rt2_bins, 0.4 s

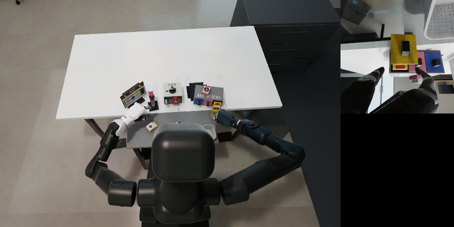R 454 -276 94, 74 -6 -67, 9 100 1, 56, tips 1 85 170, 0 156 180, -12 94 122, -29 102 125, -46 106 121. L 460 143 136, 23 -63 -74, 62 -50 61, 35, tips -3 102 158, -3 161 162, 11 110 106, 31 106 108, 49 108 108. Camera -92 20 1174, 46 0 -89, -2 -100 -1

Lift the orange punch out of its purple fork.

0 128 128 128 128 128 128 88 128 128 128 128 128 128 128 128 128 128 128 128 128 128 128 142 132 128 44 160 158 159 128 128 128 128 128 128 128 128 128 128 128 128 128 128 128
